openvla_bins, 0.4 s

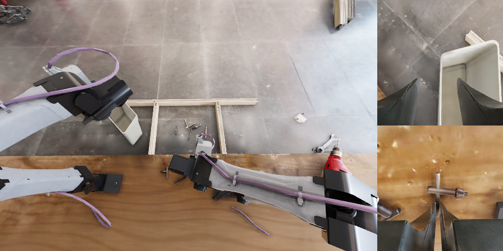R 42 213 561, 4 19 98, 99 12 -7, 4. L -349 -75 486, -66 -32 68, 68 -63 37, 45. Camera 618, -2 -39 -92

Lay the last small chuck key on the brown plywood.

128 119 105 129 128 128 118 128 128 128 128 128 128 135
